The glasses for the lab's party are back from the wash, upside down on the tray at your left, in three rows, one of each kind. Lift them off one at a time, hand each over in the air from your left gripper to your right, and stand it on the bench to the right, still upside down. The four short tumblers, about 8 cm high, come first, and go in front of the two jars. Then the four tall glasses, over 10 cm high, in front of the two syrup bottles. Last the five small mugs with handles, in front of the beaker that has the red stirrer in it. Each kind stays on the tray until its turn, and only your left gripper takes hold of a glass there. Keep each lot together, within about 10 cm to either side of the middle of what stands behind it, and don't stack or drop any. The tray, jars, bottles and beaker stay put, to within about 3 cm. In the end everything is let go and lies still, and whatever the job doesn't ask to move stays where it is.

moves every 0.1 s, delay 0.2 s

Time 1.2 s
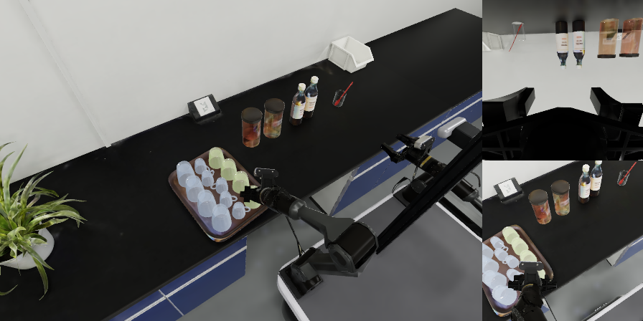C552 R653703432445510583417496445085 L517717385488582557401483503075

L499488513504501497500
L501483510505500498500
L502480509506500498500
L502480509506500499500
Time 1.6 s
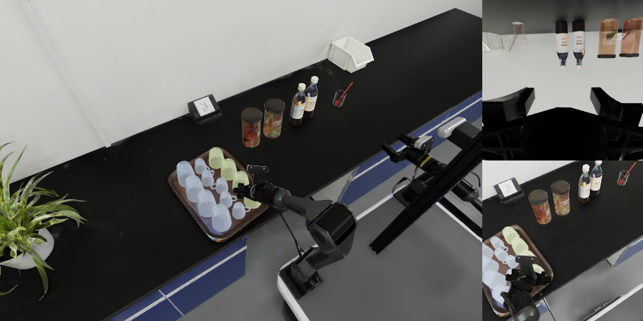C552 R653703432445510583417496445085 L515721388491584554401486505075

L502480509506500499500
L502480508506500499500
L502483507505500499500
L502487504503500499500
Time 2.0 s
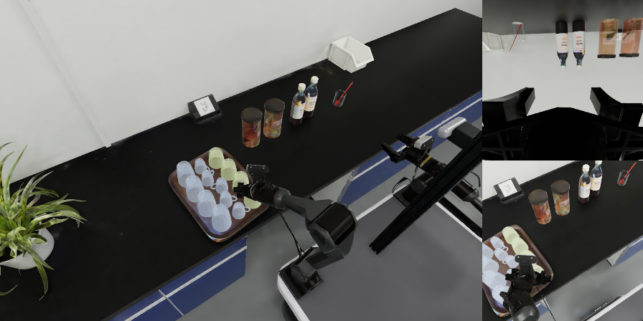C552 R653703432445510583417496445085 L515719390492583556401487505075

L501492502
L501496500
hold
hold
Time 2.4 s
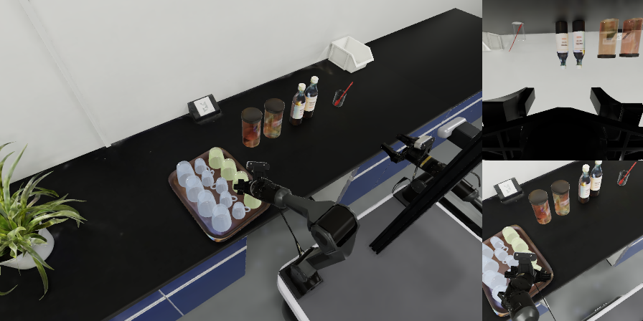C552 R653703432445510583417496445085 L515716391493581558401487505075

hold
hold
R500496500502500500500 L499513504497501498500
R499491501504500499500 L499525507494502495500
